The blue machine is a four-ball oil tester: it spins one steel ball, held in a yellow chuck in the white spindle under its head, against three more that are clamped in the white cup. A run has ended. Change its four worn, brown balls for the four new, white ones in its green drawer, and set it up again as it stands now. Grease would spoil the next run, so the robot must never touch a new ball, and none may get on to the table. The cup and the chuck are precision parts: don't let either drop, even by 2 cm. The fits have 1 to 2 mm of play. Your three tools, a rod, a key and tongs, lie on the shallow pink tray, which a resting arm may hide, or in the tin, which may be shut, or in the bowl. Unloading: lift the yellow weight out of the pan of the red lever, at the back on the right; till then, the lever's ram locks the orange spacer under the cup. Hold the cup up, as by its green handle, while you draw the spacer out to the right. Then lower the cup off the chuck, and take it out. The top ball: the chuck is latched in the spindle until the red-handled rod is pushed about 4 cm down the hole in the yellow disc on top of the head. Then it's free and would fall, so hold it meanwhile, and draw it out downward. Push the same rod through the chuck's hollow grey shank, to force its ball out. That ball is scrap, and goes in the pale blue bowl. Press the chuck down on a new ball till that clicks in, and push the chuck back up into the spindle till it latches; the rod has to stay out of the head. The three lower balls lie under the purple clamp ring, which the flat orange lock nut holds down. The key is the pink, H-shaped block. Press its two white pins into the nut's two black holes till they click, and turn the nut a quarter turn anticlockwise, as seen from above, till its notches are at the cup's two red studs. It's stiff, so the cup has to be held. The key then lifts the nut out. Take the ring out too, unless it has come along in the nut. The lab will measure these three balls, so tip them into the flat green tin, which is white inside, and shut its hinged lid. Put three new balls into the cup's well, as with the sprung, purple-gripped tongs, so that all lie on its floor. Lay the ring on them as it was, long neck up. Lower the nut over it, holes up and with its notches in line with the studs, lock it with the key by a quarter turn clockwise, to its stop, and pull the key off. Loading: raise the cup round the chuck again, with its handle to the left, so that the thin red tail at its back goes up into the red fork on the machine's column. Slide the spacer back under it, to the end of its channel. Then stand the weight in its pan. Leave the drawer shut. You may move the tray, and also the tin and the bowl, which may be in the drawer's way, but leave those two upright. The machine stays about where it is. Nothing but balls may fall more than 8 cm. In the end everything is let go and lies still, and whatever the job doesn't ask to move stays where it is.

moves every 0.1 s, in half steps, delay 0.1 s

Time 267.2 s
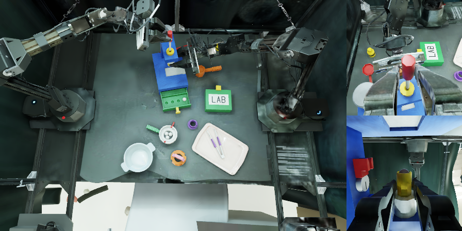C574 R497709368403518483517498401024 L501667367589545501500501400015

L499510502
L500510500
L500510500
L499510502
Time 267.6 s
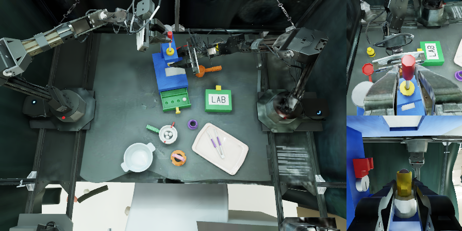C574 R497709368403518483517498401024 L501668367589545501500502400015

L499508502
L499506502
hold
hold
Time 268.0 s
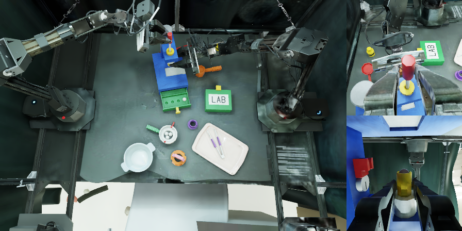C574 R497709368403518483517498401024 L501669367589545501500502400015

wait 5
L500512500498500499490
L502526501
L502524501
L502524499
